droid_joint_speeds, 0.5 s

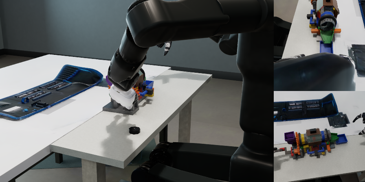R joints -46 -29 11 3 -38 27 71, 508 -176 152, -12 63 -77, 98 17 0, 77, tips -34 72 169, -36 163 177, -33 94 115, -52 95 113, -70 99 108. L joints -65 75 -103 -9 -123 8 -5, 395 226 138, 30 -94 14, 44 1 -90, 81, tips 2 75 166, 4 170 177, 14 99 111, 32 102 111, 50 107 111. Camera -226 1169 466, 50 -81 -30, -85 -53 0

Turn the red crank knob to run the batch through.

[0.00, 0.00, 0.00, 0.00, 0.00, 0.00, 0.00, 0.05, 0.000, 0.000, 0.000, 0.000, 0.000, 0.000, 0.000, 0.000, 0.000, 0.000, 0.000, 0.000, 0.000, 0.000, 0.000, 0.11, -0.18, -0.08, 0.28, 0.05, -0.10, -0.16, 0.00, 0.000, 0.000, 0.000, 0.000, 0.000, 0.000, 0.000, 0.000, 0.000, 0.000, 0.000, 0.000, 0.000, 0.000, 0.000]
